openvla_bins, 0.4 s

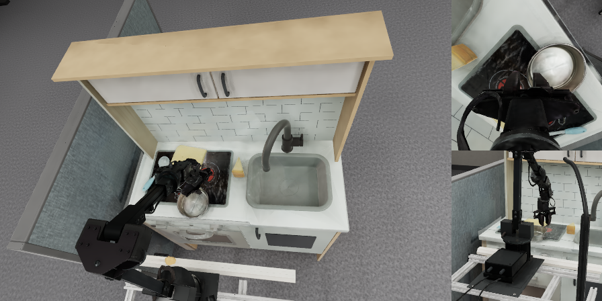R -70 106 779, 20 42 89, -72 67 -15, 23. Camera 828, -19 -49 -85

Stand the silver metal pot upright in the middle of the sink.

129 131 133 128 128 128 101
